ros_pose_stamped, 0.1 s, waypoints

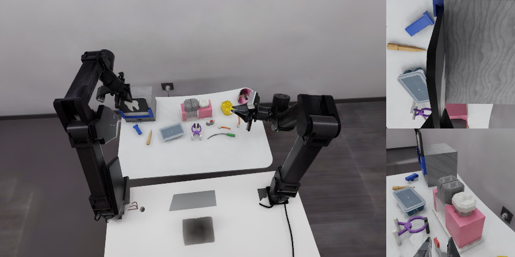R 356 -199 162, 39 91 -16, 92 -40 0, 14. L 430 240 195, -2 -27 -96, 100 -5 0, 4. Camera -115 12 931, 46 -3 -89, -10 -100 -2
right_pose: {position: {x: 0.3561, y: -0.1987, z: 0.1617}, orientation: {x: -0.636, y: -0.418, z: -0.544, w: 0.354}}
right_gripper: {position: 0.0144}
left_pose: {position: {x: 0.4301, y: 0.2403, z: 0.1947}, orientation: {x: 0.719, y: 0.682, z: -0.098, w: 0.092}}
left_gripper: {position: 0.0039}

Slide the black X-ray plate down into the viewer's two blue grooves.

right_pose: {position: {x: 0.3570, y: -0.1990, z: 0.1612}, orientation: {x: -0.634, y: -0.420, z: -0.541, w: 0.360}}
right_gripper: {position: 0.0156}
left_pose: {position: {x: 0.4317, y: 0.2402, z: 0.1684}, orientation: {x: 0.718, y: 0.682, z: -0.099, w: 0.095}}
left_gripper: {position: 0.0000}
